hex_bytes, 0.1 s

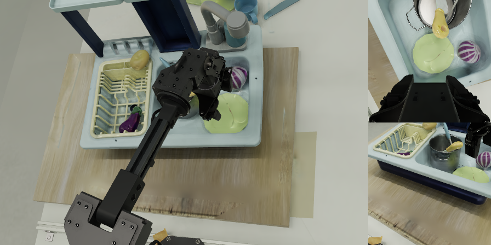R -127 658 324, -1 100 7, 40 -6 91, 47. Camera 814, -26 88 39, 96 28 0

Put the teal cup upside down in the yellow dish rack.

7A08FE8608429C88320C6
